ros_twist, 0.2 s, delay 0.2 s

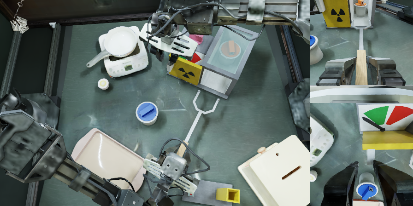R 144 4 138, 9 0 -100, -49 -87 -4, 23. L -106 -30 55, 79 -45 -43, -50 -87 0, 18. Camera -222 9 732, 36 5 -93, -3 -100 -7

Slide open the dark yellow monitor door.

right_twist: {linear: {x: -0.016, y: -0.016, z: 0.064}, angular: {x: 0.02, y: 0.01, z: 0.00}}
right_gripper: {position: 0.022}
left_twist: {linear: {x: 0.000, y: 0.000, z: 0.000}, angular: {x: 0.00, y: 0.00, z: 0.00}}
left_gripper: {position: 0.004}
